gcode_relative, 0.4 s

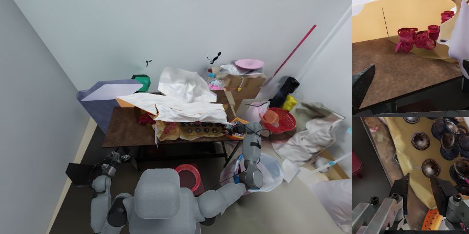R 621 -476 150, 43 43 -80, 89 -37 28, 29. L 423 341 212, 95 -22 -24, -23 -97 -2, 100. Camera -77 -66 1216, 63 1 -78, 1 -100 -1

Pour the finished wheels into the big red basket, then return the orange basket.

T1 G91 G1 X2.9 Y-44.0 Z2.6 A-14.2 B6.8 C-3.5 S28.4
